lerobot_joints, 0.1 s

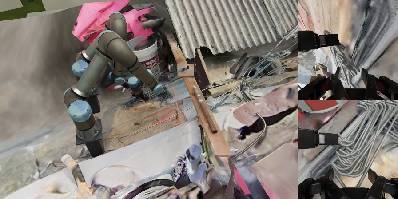R joints 107 -45 102 15 80 -29, 425 114 -39, 25 26 -93, 75 -66 2, 82. L joints 87 -42 139 -71 114 133, 440 211 -29, 79 -45 -41, -5 62 -78, 52. Camera 216 -903 1032, 18 67 -72, 97 -26 0
{"right_j1.pos": 107.5, "right_j2.pos": -45.2, "right_j3.pos": 101.7, "right_j4.pos": 14.7, "right_j5.pos": 79.9, "right_j6.pos": -29.3, "right_grip.pos": 94, "left_j1.pos": 87.2, "left_j2.pos": -42.5, "left_j3.pos": 139.1, "left_j4.pos": -70.7, "left_j5.pos": 114.4, "left_j6.pos": 133.3, "left_grip.pos": 60}

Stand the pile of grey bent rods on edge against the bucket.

{"right_j1.pos": 107.5, "right_j2.pos": -45.2, "right_j3.pos": 101.4, "right_j4.pos": 15.3, "right_j5.pos": 79.7, "right_j6.pos": -29.3, "right_grip.pos": 51, "left_j1.pos": 86.5, "left_j2.pos": -42.0, "left_j3.pos": 138.5, "left_j4.pos": -70.6, "left_j5.pos": 113.8, "left_j6.pos": 132.9, "left_grip.pos": 60}
